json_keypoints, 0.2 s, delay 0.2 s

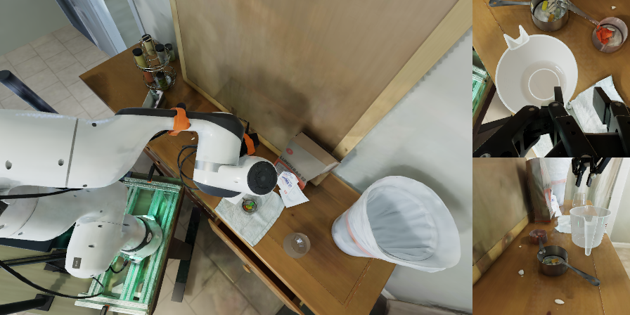R 325 259 203, -25 43 -87, 92 38 -8, 37. Camera 381 -52 909, -6 45 -89, 99 15 1
{"arm": {"points": [355.0, 208.3, 307.6, 298.6, 248.5, 205.5, 351.1, 270.2, 201.0]}}

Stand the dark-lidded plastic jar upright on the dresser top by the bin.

{"arm": {"points": [357.8, 211.8, 308.2, 301.2, 255.1, 207.5, 354.4, 275.5, 202.6]}}
